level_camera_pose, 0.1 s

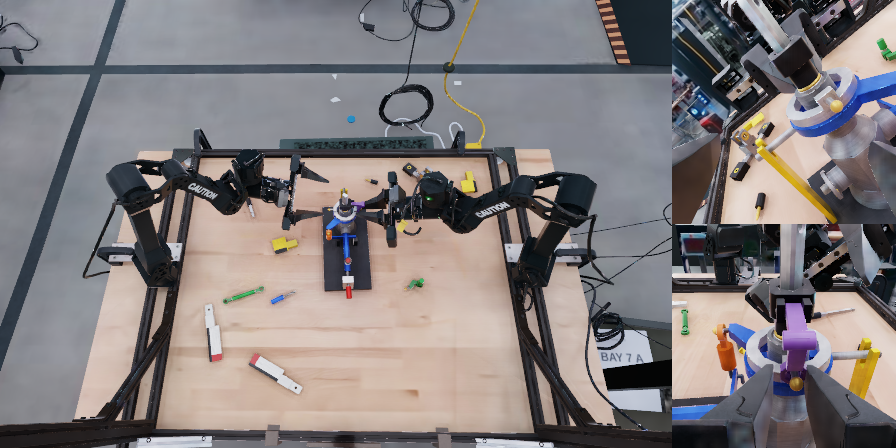R 45 899 432, -98 21 7, 7 1 100, 17. L -53 896 466, 98 15 -11, -18 64 -75, 79. Camera 1023, -2 92 40, 100 2 0
R511725358402521507507501600017 L487724367598515489482564425079

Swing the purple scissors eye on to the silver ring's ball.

R512724357403520510511501599017
